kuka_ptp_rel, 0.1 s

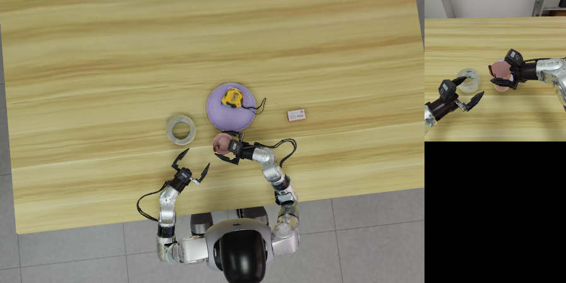R joints -38 -19 14 -20 7 63 52, 317 18 187, 37 81 -45, -92 40 -2, 74. L joints 9 31 5 -33 -26 24 -34, 275 105 165, 74 -65 -16, 66 75 0, 84. Camera 246 58 1412, 7 -1 -100, -10 -100 0

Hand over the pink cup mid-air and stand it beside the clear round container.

R: PTP_REL {A1 0.01, A2 0.58, A3 -0.40, A4 -0.65, A5 0.04, A6 1.49, A7 -0.59}
R: GRIP(34.0)
L: PTP_REL {A1 -0.98, A2 0.07, A3 -1.07, A4 0.28, A5 0.23, A6 0.19, A7 -0.07}
